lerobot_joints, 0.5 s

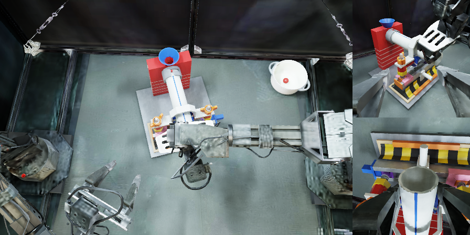R joints -1 27 -21 -16 88 -107, 70 3 149, 28 -10 -96, -28 94 -18, 43. L joints -50 7 29 73 105 -132, -57 152 245, 89 -46 -7, -46 -89 4, 59. Camera -180 24 943, 36 2 -93, 5 -100 0
{"right_j1.pos": -1.3, "right_j2.pos": 27.1, "right_j3.pos": -20.5, "right_j4.pos": -15.8, "right_j5.pos": 88.1, "right_j6.pos": -107.1, "right_grip.pos": 72, "left_j1.pos": -49.6, "left_j2.pos": 6.6, "left_j3.pos": 28.8, "left_j4.pos": 72.7, "left_j5.pos": 105.1, "left_j6.pos": -131.6, "left_grip.pos": 99}

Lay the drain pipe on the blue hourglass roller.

{"right_j1.pos": -1.6, "right_j2.pos": 27.6, "right_j3.pos": -21.4, "right_j4.pos": -15.8, "right_j5.pos": 88.7, "right_j6.pos": -107.4, "right_grip.pos": 0, "left_j1.pos": -49.6, "left_j2.pos": 6.6, "left_j3.pos": 28.8, "left_j4.pos": 72.7, "left_j5.pos": 105.1, "left_j6.pos": -131.6, "left_grip.pos": 100}
